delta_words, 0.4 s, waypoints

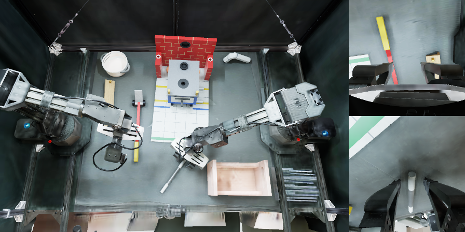R 46 950 122, -17 96 -22, 80 0 -60, 37. L -185 833 215, -16 99 3, -97 -16 16, 45. Camera 965, 1 95 33, 100 -1 0

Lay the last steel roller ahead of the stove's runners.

R down 1 tipaway 0 close 37 L right 2 up 2 away 1 tipaway 0 open 1
